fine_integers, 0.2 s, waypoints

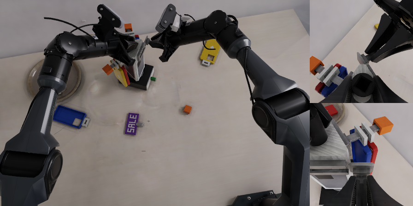R 560 -83 176, 41 67 -62, 85 -53 -1, 11. L 545 -7 214, 39 -71 -59, -88 -48 0, 24. Camera 116 11 764, 37 -8 -92, -21 -98 0
56005,-8286,17616,-21831,-12110,-10504,1147,54513,-716,21404,21111,-12483,10797,2392

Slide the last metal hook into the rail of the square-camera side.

55866,-8101,17767,-21783,-12124,-10637,0,54517,-717,21403,21118,-12494,10804,0
